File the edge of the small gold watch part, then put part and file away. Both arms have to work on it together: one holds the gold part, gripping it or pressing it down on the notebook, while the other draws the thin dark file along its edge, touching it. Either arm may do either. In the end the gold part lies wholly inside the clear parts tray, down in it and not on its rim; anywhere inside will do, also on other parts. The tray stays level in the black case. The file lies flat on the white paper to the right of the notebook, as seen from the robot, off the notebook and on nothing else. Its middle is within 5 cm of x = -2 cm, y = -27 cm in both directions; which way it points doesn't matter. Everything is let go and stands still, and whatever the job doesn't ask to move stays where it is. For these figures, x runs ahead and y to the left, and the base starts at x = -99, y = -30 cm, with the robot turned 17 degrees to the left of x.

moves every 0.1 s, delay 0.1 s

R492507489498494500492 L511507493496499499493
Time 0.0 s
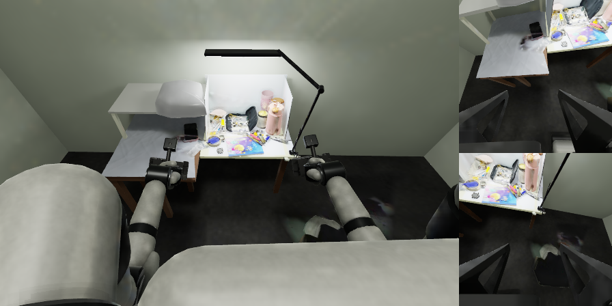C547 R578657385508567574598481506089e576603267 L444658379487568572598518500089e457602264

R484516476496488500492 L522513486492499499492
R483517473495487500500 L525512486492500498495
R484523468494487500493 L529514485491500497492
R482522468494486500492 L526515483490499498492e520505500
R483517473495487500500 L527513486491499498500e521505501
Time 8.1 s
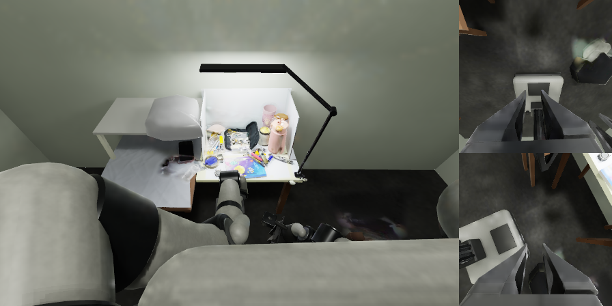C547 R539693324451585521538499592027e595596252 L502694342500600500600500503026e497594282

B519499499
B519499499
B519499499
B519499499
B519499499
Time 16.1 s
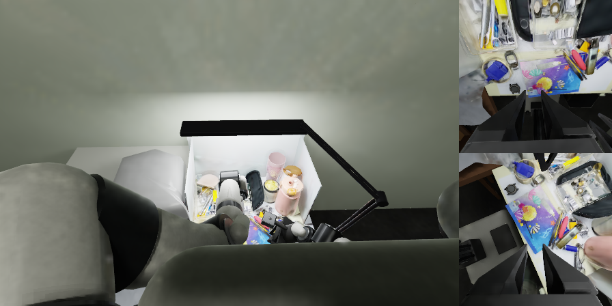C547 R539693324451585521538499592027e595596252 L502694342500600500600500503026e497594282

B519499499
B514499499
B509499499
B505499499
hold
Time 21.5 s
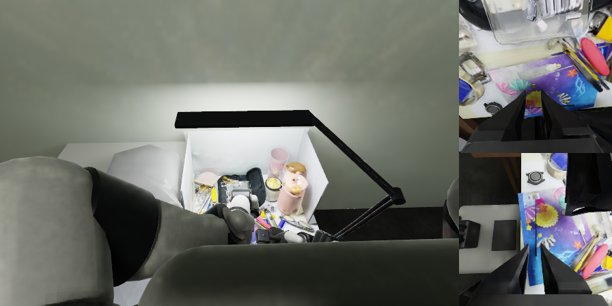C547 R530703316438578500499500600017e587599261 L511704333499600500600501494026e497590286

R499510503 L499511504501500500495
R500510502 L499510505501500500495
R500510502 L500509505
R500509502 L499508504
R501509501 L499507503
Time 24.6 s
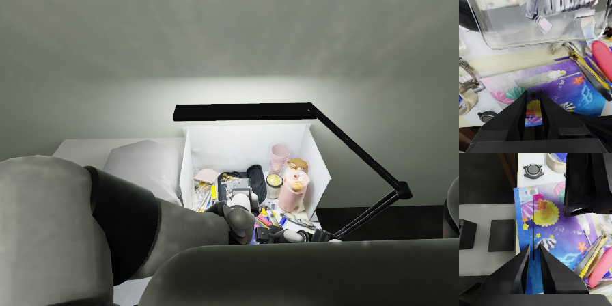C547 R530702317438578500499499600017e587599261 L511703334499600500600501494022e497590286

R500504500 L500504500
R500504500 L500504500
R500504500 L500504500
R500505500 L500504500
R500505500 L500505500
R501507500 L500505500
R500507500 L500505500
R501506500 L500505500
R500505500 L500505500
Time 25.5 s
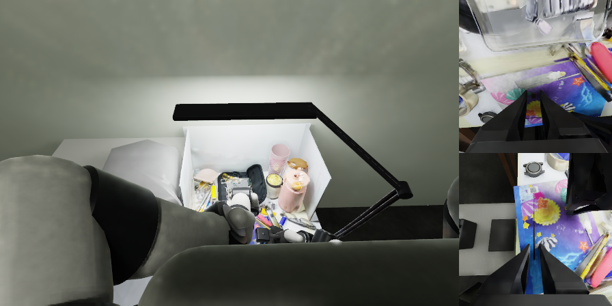C547 R530702316438578500499500600017e587599261 L511703334499600500600501494022e498590286

R500505500 L500505500
R501506499 L500505500
R500505499 L500505500
R500505500 L500505500
R500505500 L500505500
R500505499 L500505500
R500505500500501499492 L499505500500500500493
R500505500500501499492 L500505500500500500493
R501505500500500500486 L498505500500500500481
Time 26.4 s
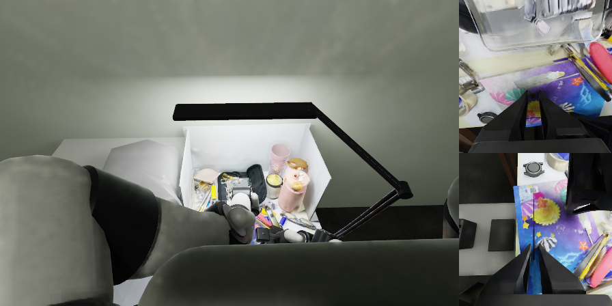C547 R530702317438579500499499600008e587599261 L512703334500600500600500494015e498590286

R501505500500500500491 L497505499499500501485
R500504500 L498504499499500501494
R499504500 L498504499500500501494
R500504500 L499505499500500500494
R500503499 L499504500
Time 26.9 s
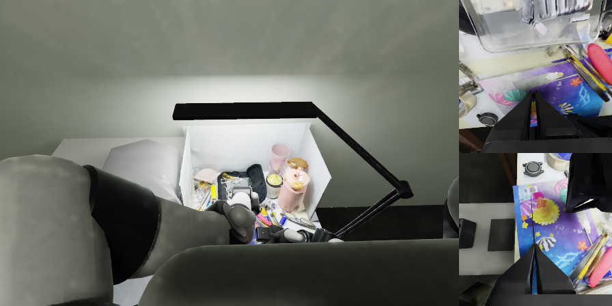C547 R530702317438578500499499600002e587599261 L512703334500600500600500494007e498590287

R499503499 L498503502
R499503500 L499502502
R500503500 L499502502
R499503499 L499502502
R500504499 L499503502
R500503499 L499503501
R500503499 L499503501
R500500500500507499498 L500500501499506497494
R500497501500514498498 L500498500499512494494
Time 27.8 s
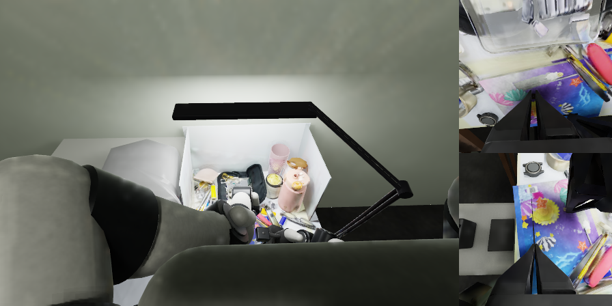C547 R530702317438579500500499600002e587599261 L512703334500600500600500493007e498589287

R500500500500500500499 L500500500500500500494 B500500500
R500500500500500500498 L500500500500500500494
R503504496 L502502494
R502505502500503499499 L505503490497504498494
R501505500
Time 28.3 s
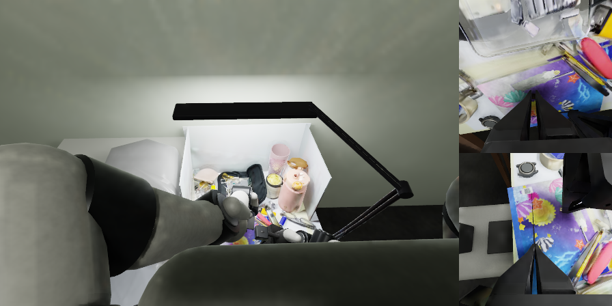C547 R530702318439579504505499600002e588599260 L513703334503600499599497486007e494587290

R503504499
R502503499 L499501498
R502503499 L499501498
R503503499 Le499498502
R503503499 Le499497503
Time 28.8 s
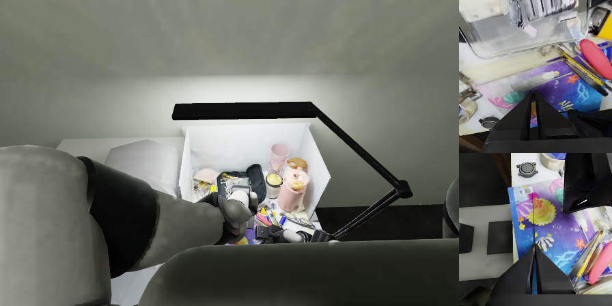C547 R529702318438578504504499600002e587599260 L512703335503600499599497484007e495587290

R503503499
R503503499
R503503499
R505503508500501498499
R507502516500501497499
R509503519500501497499
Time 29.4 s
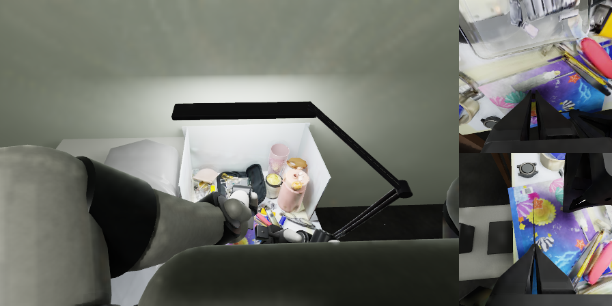C547 R529702318438578502504500600002e587599260 L512703335502600499599498484007e495587290

R511504522500503496499
R500500500500500500499 B500500500
R500500500500500500499 B500500500
R501499501
hold
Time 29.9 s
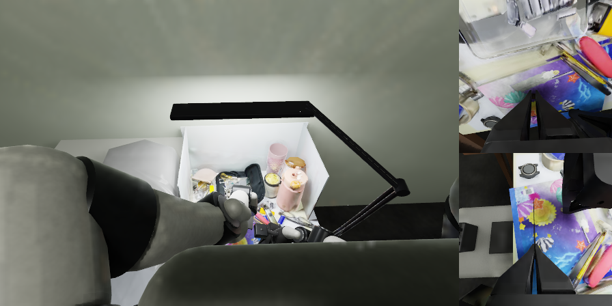C547 R529702319437578499501503600002e586599263 L511703335502600499599498485007e495587290

hold
R502500505
R502500508
R504499513
R504498515501501498499
R505498519502502497499
R506498521502502497499
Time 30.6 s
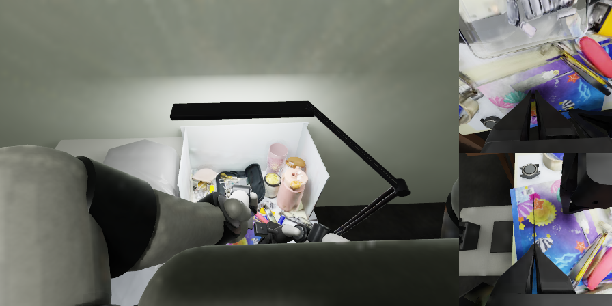C547 R529702321438578496500504600002e584599265 L511703335502600499599498485007e495587290

R505498518
R503499512
R501499511
R502499511
R502498512501500499499
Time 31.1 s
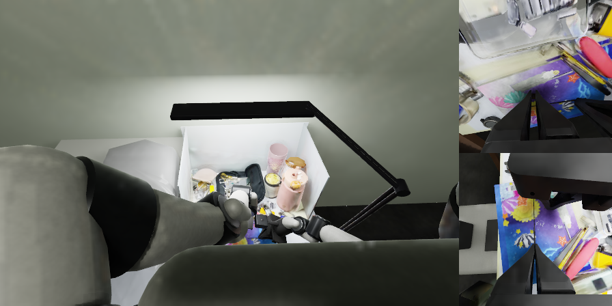C547 R531702328440580499502503600002e582598269 L511703335502600499599498485007e495587290

R501498511
R500498512
R502498511
R498497508500500499499
R495498504
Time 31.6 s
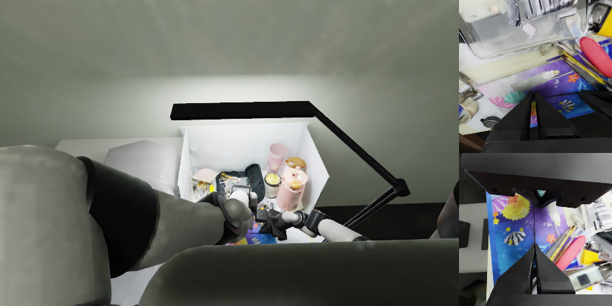C547 R532701332441581499502503600002e580598272 L511703335502600499599498485007e495587290

R493498504
R491498503
R490498503
R491498503
R492498502
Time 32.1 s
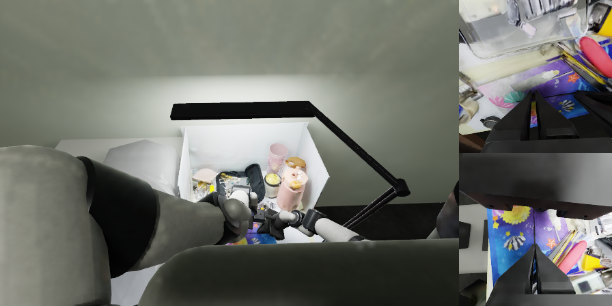C547 R529701332441581498502504600002e579598272 L511703335502600499599498485007e495587290

R492498502
R497498503
R501499503
R505499502
R507498503501500499499
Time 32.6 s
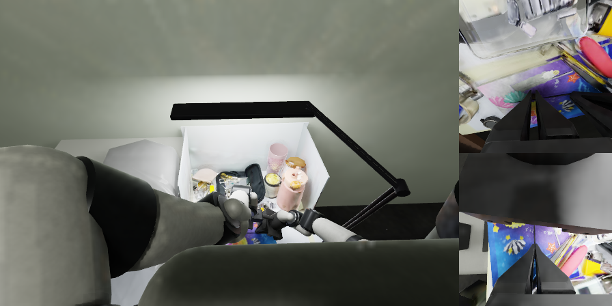C547 R528701332441581498502504600002e578598272 L511703335502600499599498485007e495587290

R508498504
R509498503
R508498504
R509498504
R503497505
R499498504
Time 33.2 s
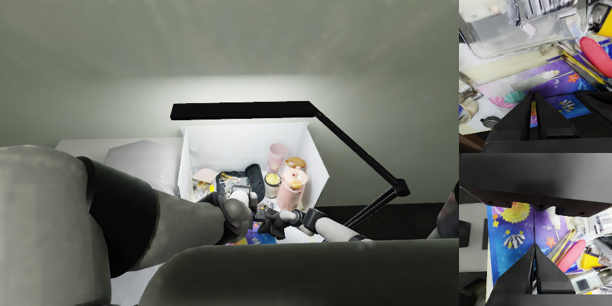C547 R531701332442581498501503600002e579598272 L511703335502600499599498485007e495587290

R495498504
R493498503
R492498503501500499499
R491499503
R490498503
R491498503
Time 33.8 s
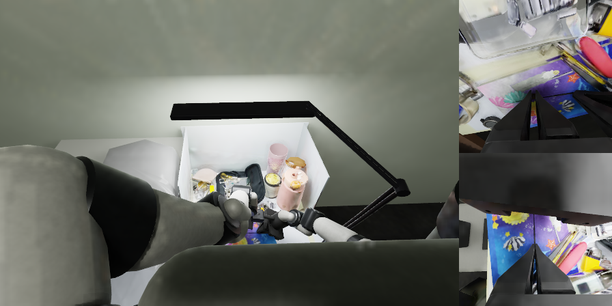C547 R529702332443582498501504600002e579598272 L511703335502600499599498485007e495587290

R496498503
R500498503
R504498503
R506498503
R504498503
R506498504
